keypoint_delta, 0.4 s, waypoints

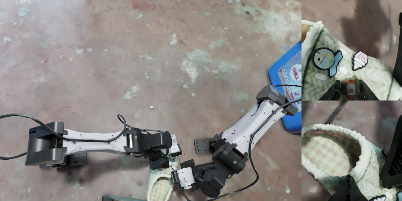R 124 776 -27, -74 65 -16, -23 -2 97, 0. L 97 797 25, 54 75 -37, 16 -53 -83, 22. Camera 883, 4 93 35, 100 -4 0

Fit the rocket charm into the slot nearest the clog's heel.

R500500500500500500500500500 L502468515503493492506498500
